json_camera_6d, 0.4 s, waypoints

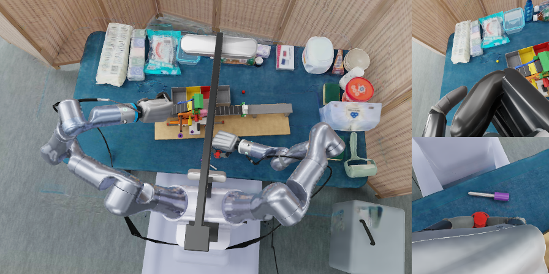R 53 73 1288, -24 64 73, -89 -45 11, 19, tips -10 101 115, -23 125 133, -28 81 85, -45 82 78, -63 85 73. L -175 -118 985, -27 -39 88, 92 18 36, 37, tips -4 89 124, 14 127 148, 16 84 79, 34 89 74, 51 87 66. Camera 1304, 0 -29 -96
{"right": {"position": [0.053, 0.073, 1.288], "rotation": [-0.395, 0.618, -0.679, -0.887, -0.450, 0.106], "gripper": 0.019, "thumb": [-0.010, 0.101, 0.115], "index": [-0.023, 0.125, 0.133], "middle": [-0.028, 0.081, 0.085], "ring": [-0.045, 0.082, 0.078], "little": [-0.063, 0.085, 0.073]}, "left": {"position": [-0.175, -0.118, 0.985], "rotation": [0.294, -0.905, -0.307, 0.917, 0.177, 0.358], "gripper": 0.037, "thumb": [-0.004, 0.089, 0.124], "index": [0.014, 0.127, 0.148], "middle": [0.016, 0.084, 0.079], "ring": [0.034, 0.089, 0.074], "little": [0.051, 0.087, 0.066]}}

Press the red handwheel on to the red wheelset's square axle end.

{"right": {"position": [0.040, 0.058, 1.289], "rotation": [-0.330, 0.811, -0.483, -0.937, -0.342, 0.067], "gripper": 0.000, "thumb": [-0.010, 0.101, 0.115], "index": [-0.023, 0.125, 0.133], "middle": [-0.028, 0.081, 0.085], "ring": [-0.045, 0.082, 0.078], "little": [-0.063, 0.085, 0.073]}, "left": {"position": [-0.175, -0.118, 0.985], "rotation": [0.295, -0.905, -0.307, 0.916, 0.177, 0.360], "gripper": 0.043, "thumb": [-0.004, 0.090, 0.124], "index": [0.014, 0.126, 0.148], "middle": [0.016, 0.084, 0.079], "ring": [0.034, 0.089, 0.074], "little": [0.051, 0.087, 0.066]}}
